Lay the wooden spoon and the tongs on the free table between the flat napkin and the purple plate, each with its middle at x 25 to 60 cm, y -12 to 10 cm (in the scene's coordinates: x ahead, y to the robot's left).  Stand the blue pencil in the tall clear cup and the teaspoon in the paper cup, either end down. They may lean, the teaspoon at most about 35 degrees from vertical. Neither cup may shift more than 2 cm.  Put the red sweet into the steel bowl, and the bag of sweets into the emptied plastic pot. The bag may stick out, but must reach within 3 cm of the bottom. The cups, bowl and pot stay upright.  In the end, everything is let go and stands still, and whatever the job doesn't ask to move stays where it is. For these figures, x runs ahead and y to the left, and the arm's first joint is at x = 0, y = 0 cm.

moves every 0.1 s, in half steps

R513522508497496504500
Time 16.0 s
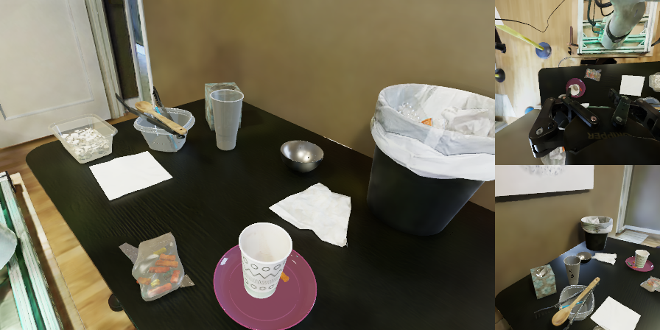C534 R474503340494596473435517574088e374438305

R524544514497494508500
R537566522494490511500
R548580528494486513500
R554586529494484515500
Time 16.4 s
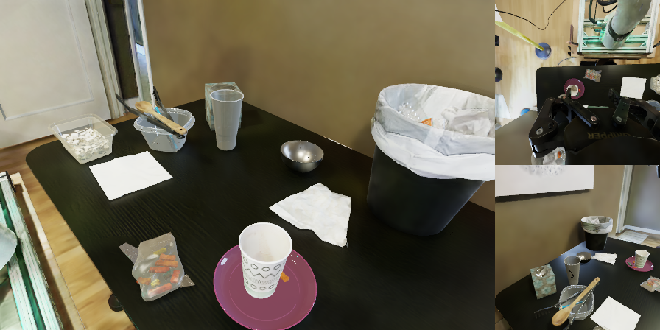C534 R477510343491595470433516572088e378436308

R556586527494484515500
R556584527494484515500
R559580526494484515500
R561576526492484515460
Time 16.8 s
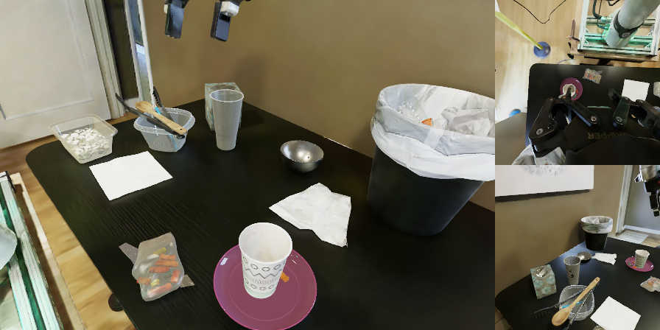C534 R483526347485593466427512567087e392433316

R565572527492484515460
R567572527492484515460
R568572529492484515460
R571574528490484513461
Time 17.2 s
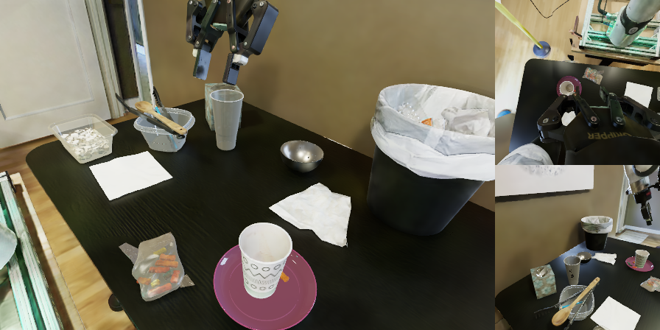C534 R489536351481591463422509562053e403433323

R571574528490484513472
R571576528490484513482
R570576530490484513492
R570576530490484513500
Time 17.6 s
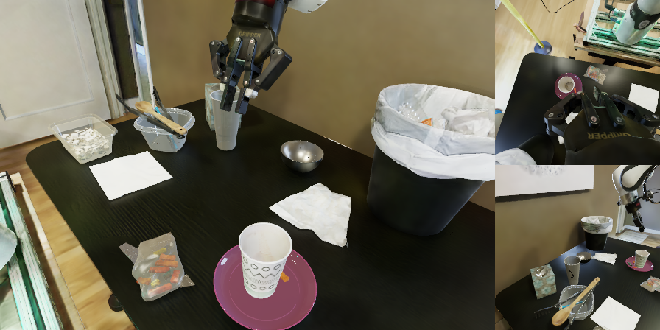C534 R495548354477588457418507557025e416436332

R570576530488484512500
R570576530488484512500
R572578532488484512500
R570580530488486510500
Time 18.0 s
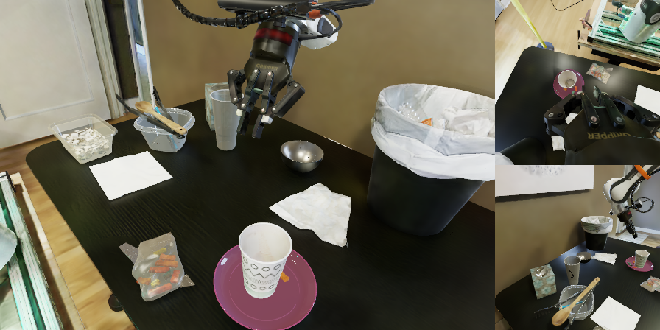C534 R503562358474583451414504551025e431443342

R566584529490486511500
R561586522490486511500
R556588519491486509500
R551590512493488507500
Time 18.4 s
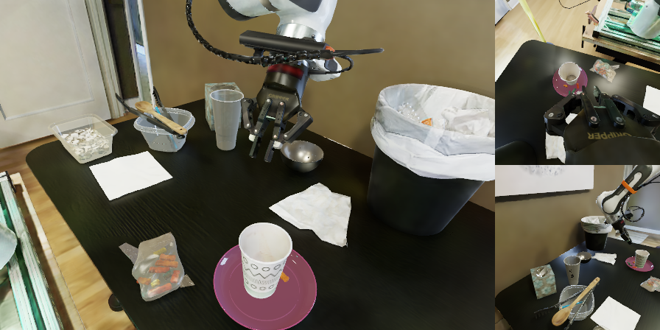C534 R508575361472579446412501547025e441452350

R545592509493490507500
R536594502495490505500
R531592497495492503500
R527566496498494502500
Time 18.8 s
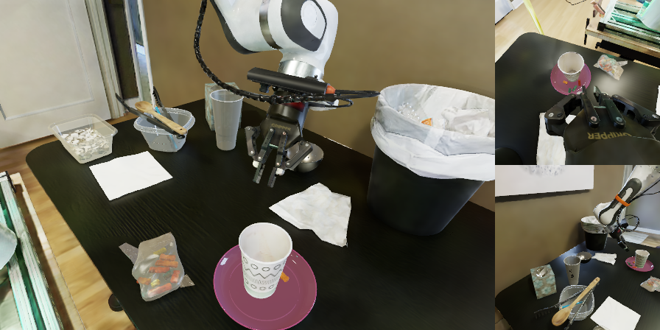C534 R510589361471577443410500544025e448461355

R524556492
R522548489
R520544487
R518536487
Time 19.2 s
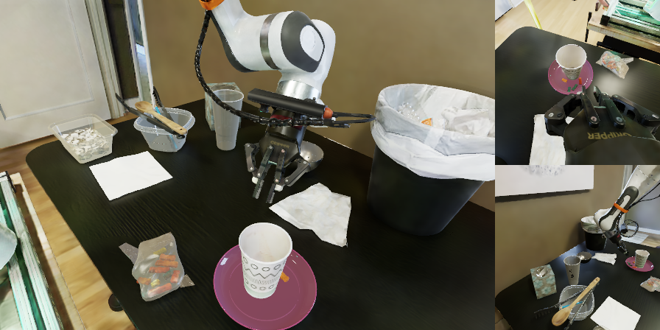C534 R511597360471577442410499543025e452465356

R518532489
R516528490
R516524490
R516522490
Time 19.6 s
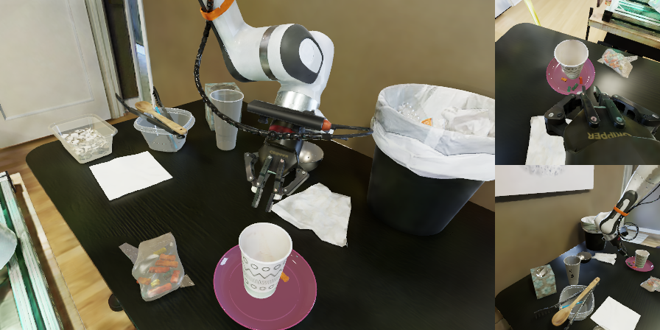C534 R510602359471577443410498543025e453467357

R516520490
R514518490
R513518492
R513514492
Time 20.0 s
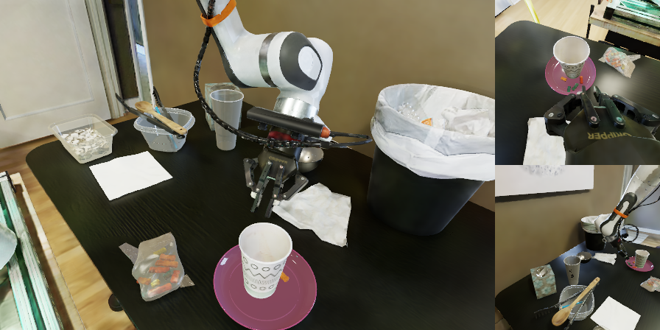C534 R510604358471577443410498543025e454469357

R515510494
R515504494
R515502494
R515500494
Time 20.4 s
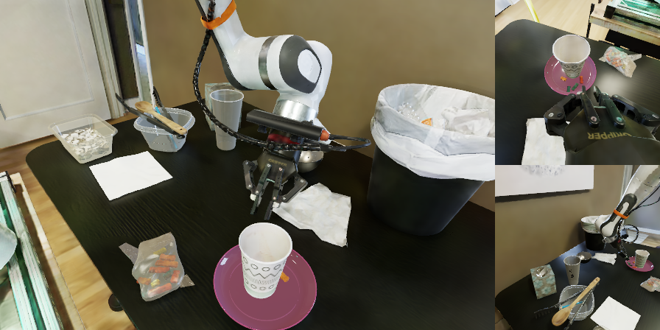C534 R510605358471577442410498543025e454469357

R515500494
R513500496
R508500499
R506500501
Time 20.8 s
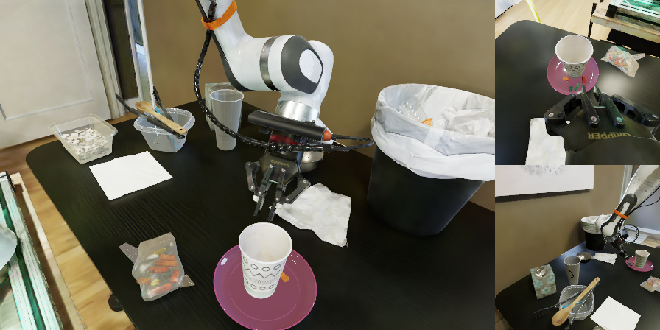C534 R512605357472577442410500543025e455469357

R504500503
hold
hold
hold
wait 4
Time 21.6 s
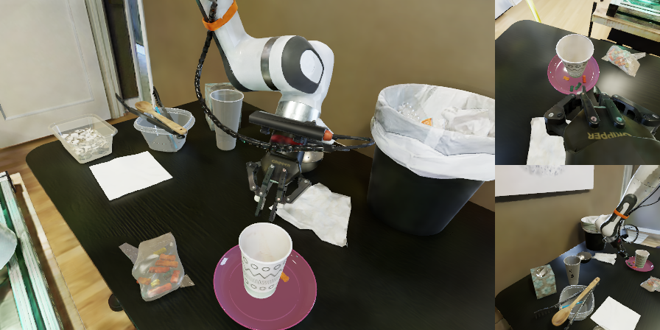C534 R512606357473577442410500543025e455470357

hold
R492512485
R487528469
R481542454
R477550444500502500500
R477542452
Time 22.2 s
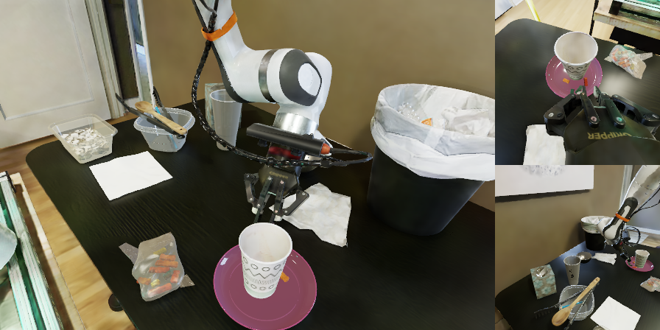C534 R511611352472576442410500543025e456471357

R478536458
R479528466
R480524471
R482520473
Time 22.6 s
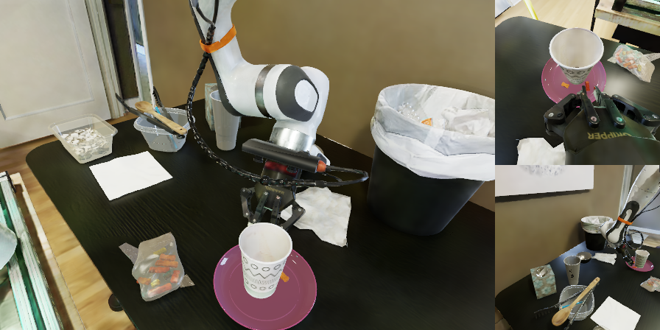C534 R509616348472576442410500543025e458473356

R485512477
R487510480
R487510482
R487512482
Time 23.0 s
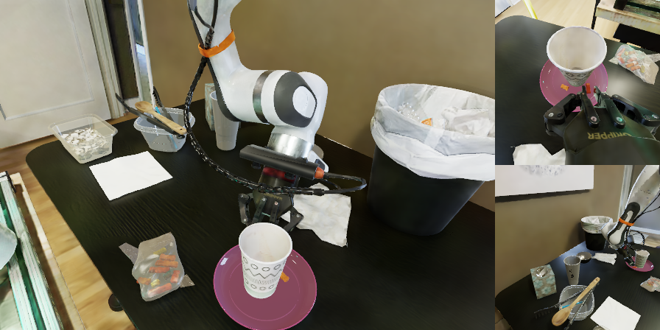C534 R508618346472576442410500543025e458473356

R485514481
R485516479
R487512482
R488508486
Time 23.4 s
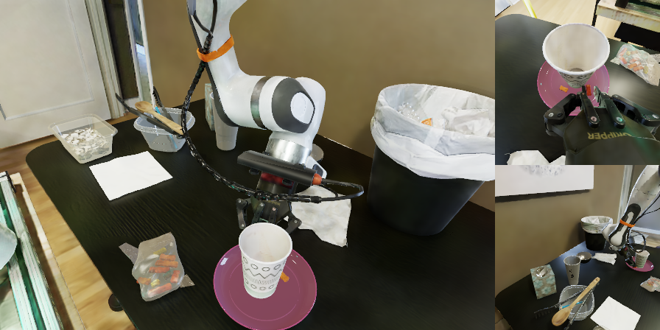C534 R508620345472576442410500543025e459474356

R492502489
R491500491
R493498493
R493496495
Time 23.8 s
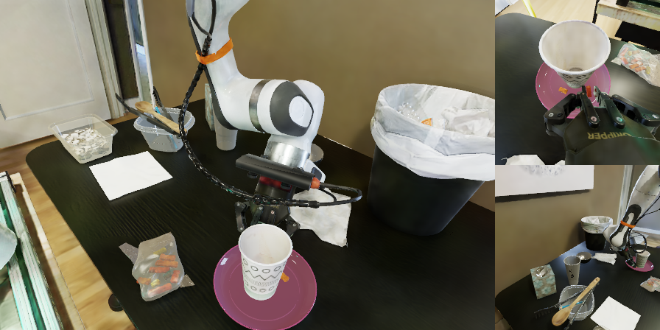C534 R507621344472576442410500543025e459474355

R496492497
R498490500
R500490502
R500492502
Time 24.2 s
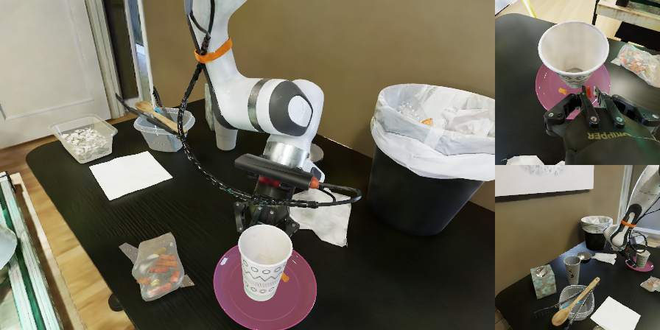C534 R507620343472577442410500543025e459473355

R498496500
hold
hold
hold
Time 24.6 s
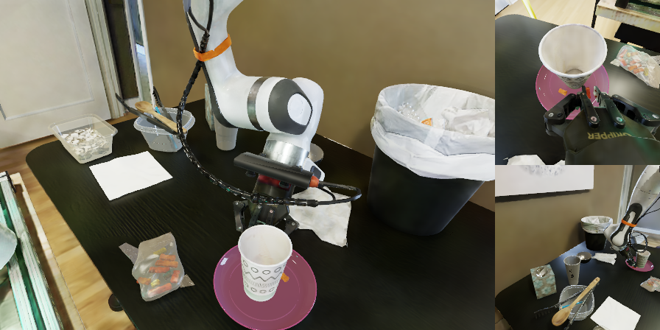C534 R506620343472577442410500544025e458473355

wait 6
R502508500
R502512500
R500518498
R500524498
R498522498
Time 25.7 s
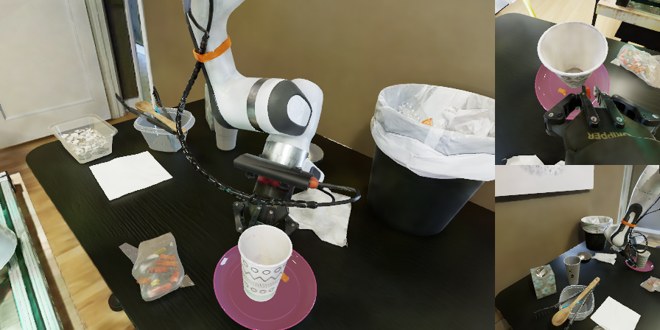C534 R506621343472577442410500543025e458473355

R500520498
R502514498
R504510499
R504510499
R504510501
R504510501
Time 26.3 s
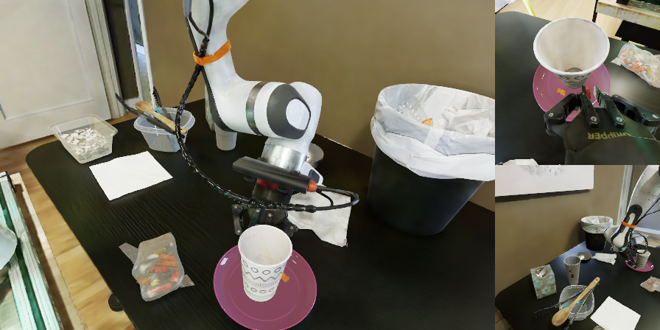C534 R506622343472577442410500543025e459474355

R504508501
R506504501
R506502501
R506500503
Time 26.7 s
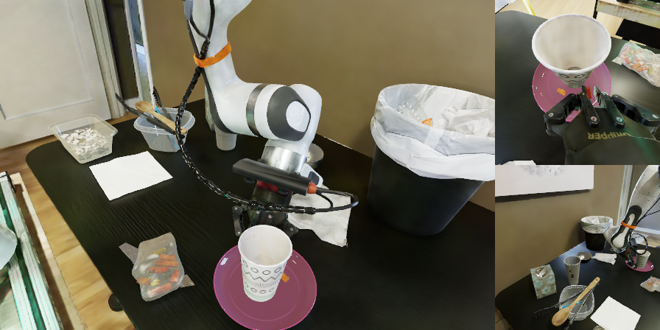C534 R506623343472577442410500543025e459475355

hold
hold
hold
hold
hold
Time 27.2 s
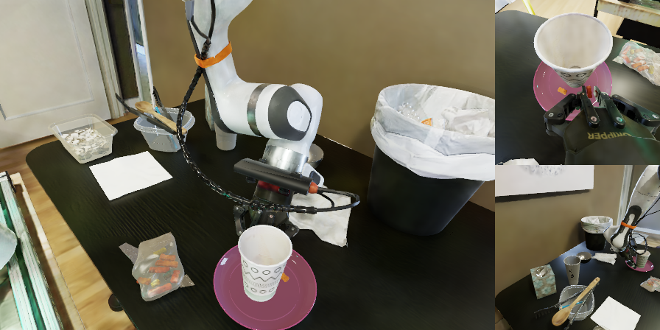C534 R507623343473577442410500543025e459475355

R498500500498502500475
R498500500498502500475
R498500500500502500478
R498500500500500500489
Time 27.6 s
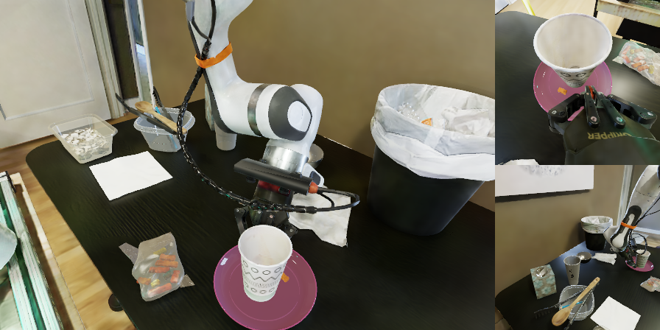C534 R507623343472577442410501544009e459475355

R498500500500500500491
R498500500500500500492
R498500500500500500492
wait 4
R499478504
R501458506
R512428528
R522402552
R526392563
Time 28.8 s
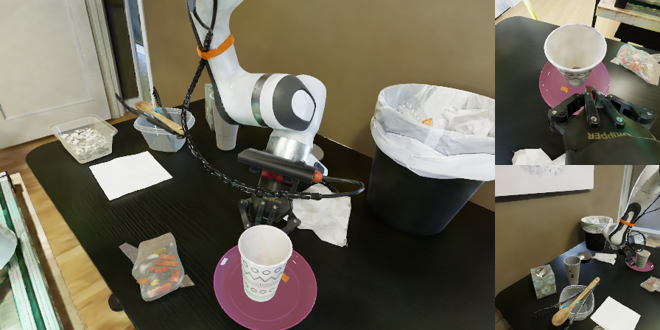C534 R509617346473576441410502544008e458473355

R524394567
R511424546
R502454527
R494476509503502505492
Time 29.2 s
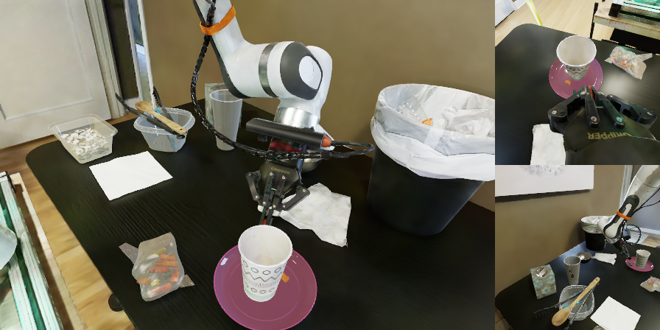C534 R512607353474576441410503544008e455469356

R491486503503502507492
R491486503503500505492
R493488503503500505492
R497488504
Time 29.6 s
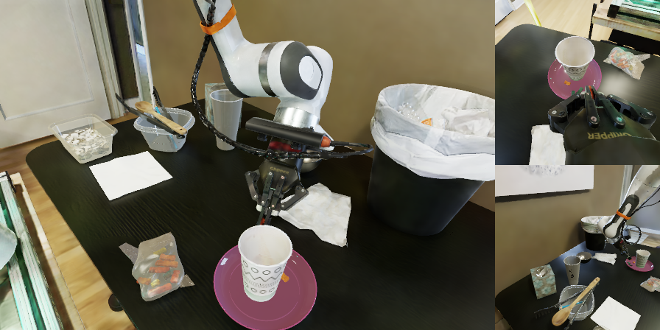C534 R511607353473576441410502544009e455469356

R498488502
R500488500
R500492498
R500496498
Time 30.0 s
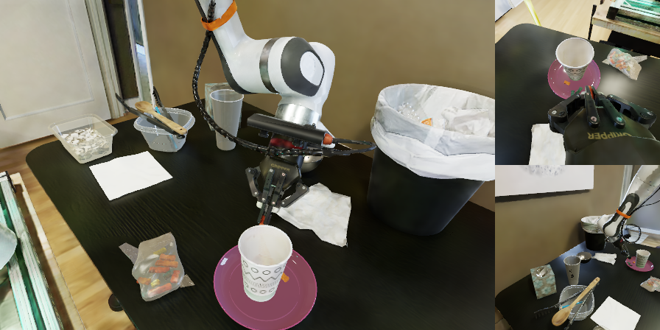C534 R512605353472577442410500544009e455468356

hold
R496502497
R496502497
R496502497
R496502497
R496502499
hold
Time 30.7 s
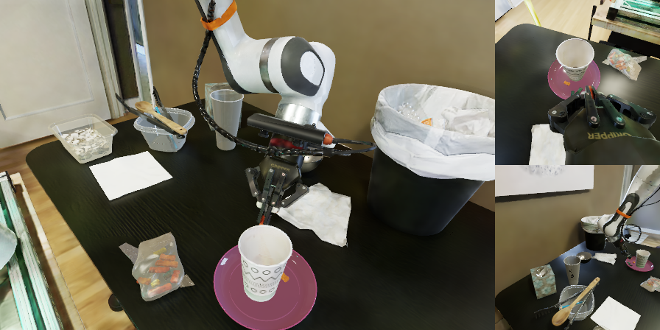C534 R511605353472576442410500544009e455468355

hold
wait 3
R510490524507500495492
R519480546513500492492
R529470570522500489492
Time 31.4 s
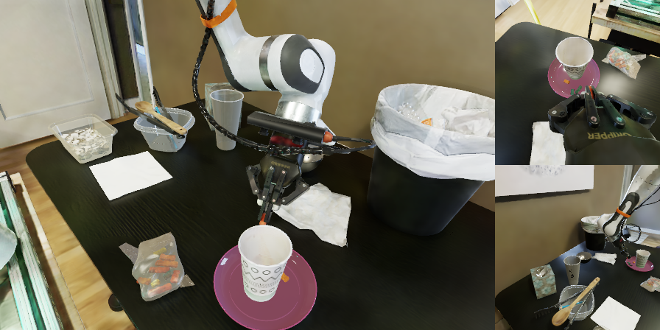C534 R512604356473578444410501544008e454467355

R535464585526498488492
R538464591528498488492
R540466592528498488492
R544472592528498488492
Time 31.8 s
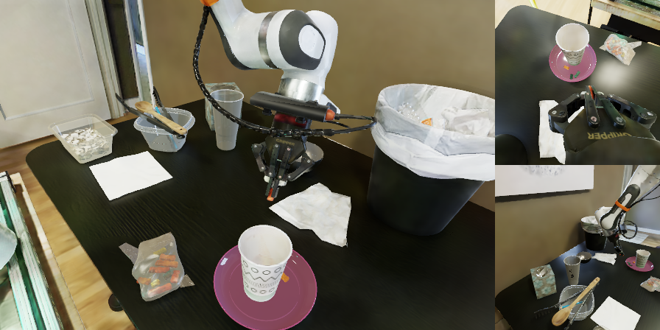C534 R516599368479586454410501544008e451463354

R546476592528498488492
R546482592528498488492
R548486593530498489492
R548488593530498489492
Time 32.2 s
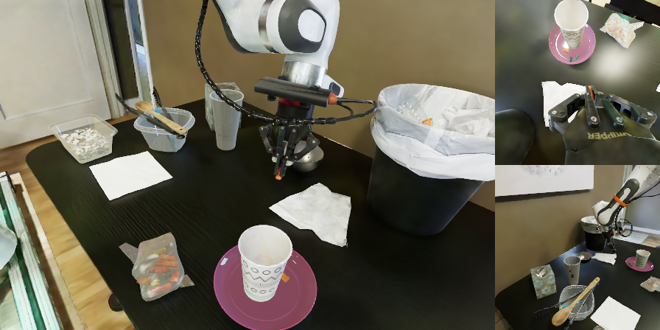C534 R521595382485593466410501543008e450462354

R550490593530498489492
R550494595528498488492
R550496595528498488492
R549502597528498488492
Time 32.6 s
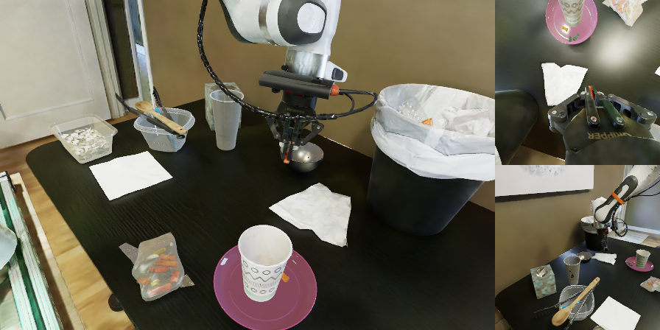C534 R527593395491597479410501543008e450462354

R551506599528498488492
R553512600528498490492
R555516600528498490492
R557522600530498491492
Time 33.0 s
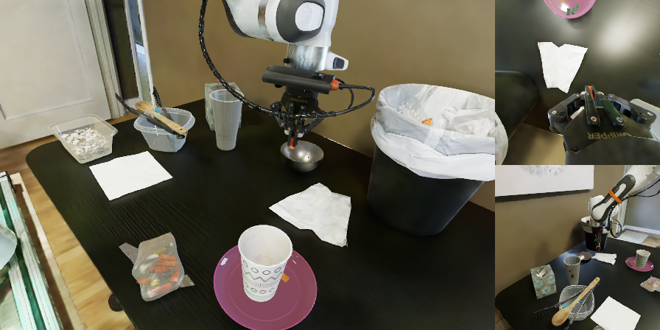C534 R531592408497600492409501542008e451463354

R557526600530498491492
R555540596528498490492
R556550594526498490492
R549572583521498493492
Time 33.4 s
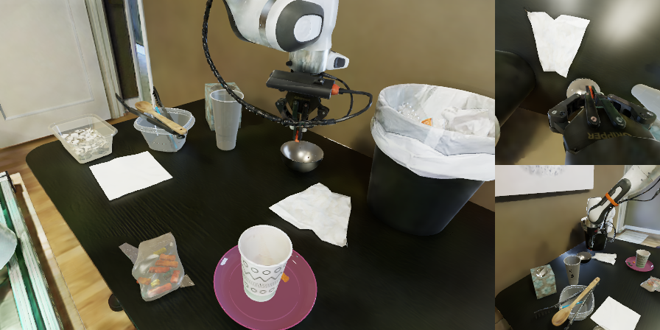C534 R536595421503600504409501542008e454468356

R545586572517498495492
R540596555513500496492
R536594540511500498492
R531584531508500499492
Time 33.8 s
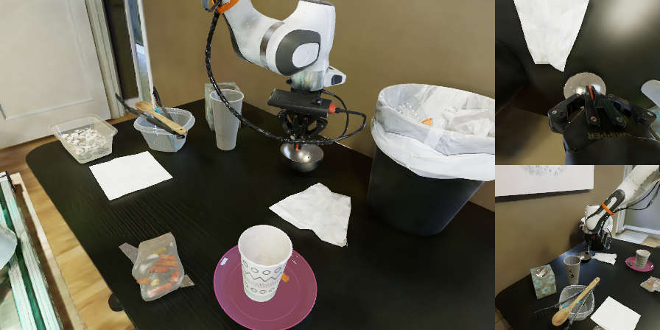C534 R539604426505600509409501542008e458476359

R526558526
R524548524
R521540524
R519540521
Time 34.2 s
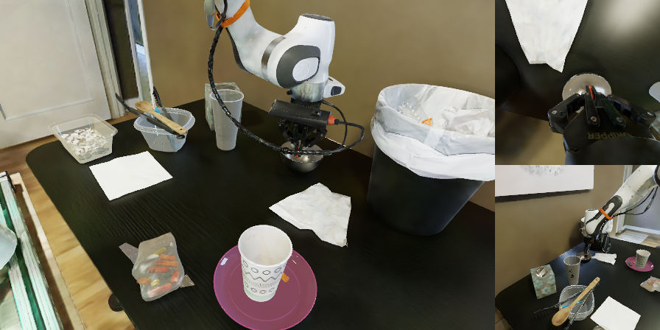C534 R540612428504599510409500542008e460481360

R519540519
R518536517
R518534517
R518534517
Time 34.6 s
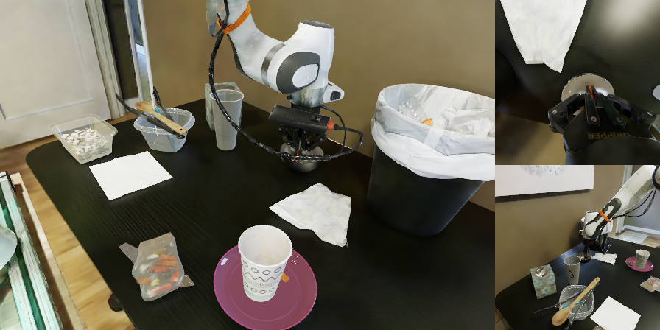C534 R540615428504599510409500542008e461484361

R518530517
R516528517
R516526517
R516524517
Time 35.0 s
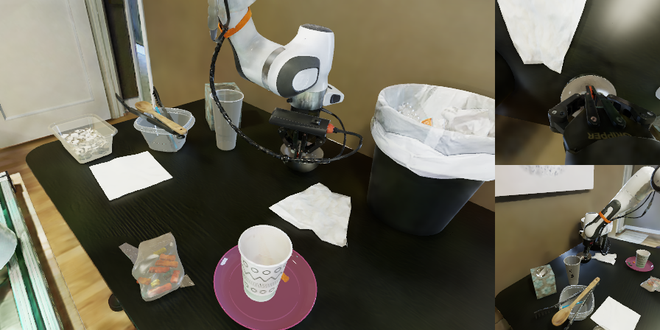C534 R541616428504599510409500542008e462485361

R514522516
R514520514502498498518
R514520514502498498518
R514518512502498498518
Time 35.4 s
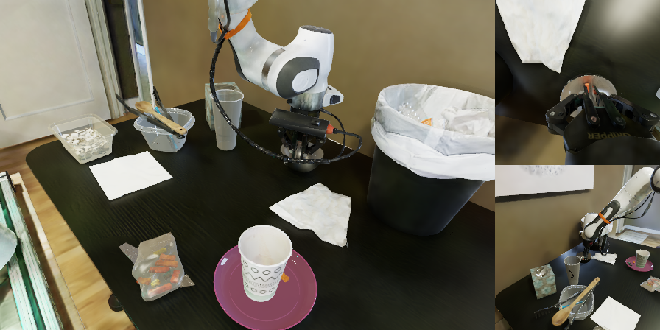C534 R541617429504599510409500542022e462486361

R514518512502498498508
R513516510
R511512508
R505506505
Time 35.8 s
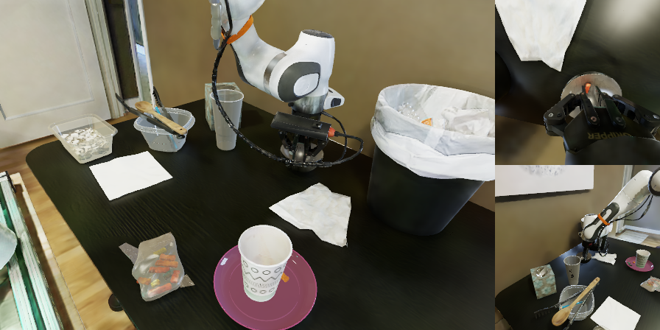C534 R542619430505599511409500541026e463489362

R503500505
hold
R498496500
R496496497
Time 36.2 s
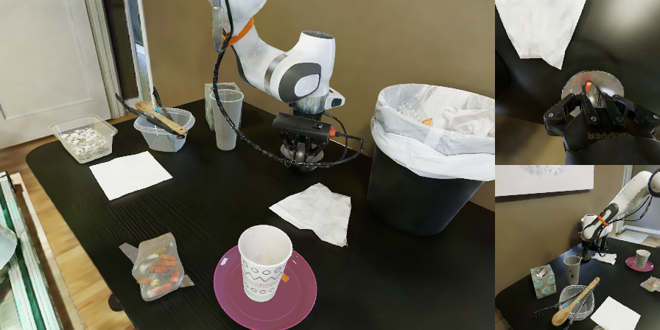C534 R543619431505599511409500541026e463490362

R497498495
R497498495
R497498495
R497498495
R495498495
R497498495
R497498495
R497498495
R495498495
R497498495
R497498495
R497498495
R496498497
R496496497
R498496500
R498496500
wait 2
